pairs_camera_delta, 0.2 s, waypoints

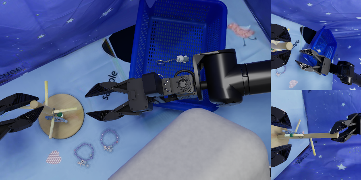R -119 38 850, -95 17 25, -12 -97 20, 40. L -229 34 754, 68 -32 66, 54 83 -15, 19. Camera 1012, 0 -20 -98

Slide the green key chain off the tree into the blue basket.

R: position x=-7 y=+5 z=+5 rotation rx=-0.1 ry=-1.5 rz=+0.3 grip=+1 | L: rotation rx=+0.0 ry=+0.0 rz=-0.1 grip=-19
